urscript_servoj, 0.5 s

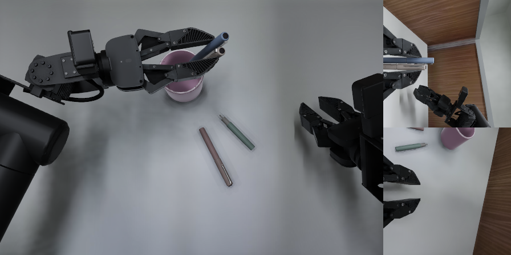R joints 0 -41 10 -126 -69 67 -32, 426 -203 93, 56 21 -80, 34 -94 0, 32. L joints -24 30 -33 -84 24 -5 -54, 492 6 214, 21 -97 -12, -97 -19 -13, 29. Camera 301 14 702, 14 4 -99, 0 -100 -4
servoj([-0.0064, -0.7173, 0.1691, -2.2064, -1.1977, 1.1718, -0.5505]) # right
rq_move(180) # right
servoj([-0.4271, 0.5261, -0.5681, -1.4631, 0.4255, -0.0858, -0.9445]) # left
rq_move(186) # left

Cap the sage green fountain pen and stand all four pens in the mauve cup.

servoj([-0.4417, 0.4625, -0.5708, -1.1824, 0.3938, -0.3000, -1.0348]) # left
rq_move(255) # left
